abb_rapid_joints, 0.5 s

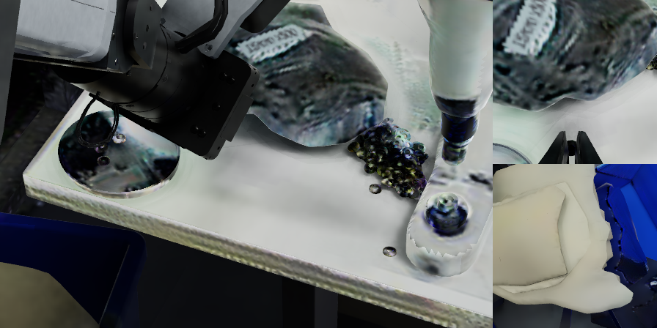R joints -12 77 99 -85 -6 -11, 274 -269 319, 47 0 -88, 1 -100 0, 98. L joints 31 109 64 -10 16 21, 417 423 57, 62 5 -78, 8 -100 -1, 8. Camera -97 -106 751, 50 49 -71, 68 -73 -3
T_ROB_R: MoveAbsJ [-11.8,77.0,99.0,-84.6,-5.8,-11.0], vmax, fine, tool0;
T_ROB_R: g_MoveTo 98.2;
T_ROB_L: MoveAbsJ [30.5,108.8,63.8,-9.6,15.7,21.3], vmax, fine, tool0;
T_ROB_L: g_MoveTo 7.7;

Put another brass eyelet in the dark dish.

T_ROB_L: MoveAbsJ [41.4,111.8,66.1,-12.6,24.3,34.6], vmax, fine, tool0;
T_ROB_L: g_MoveTo 3.4;
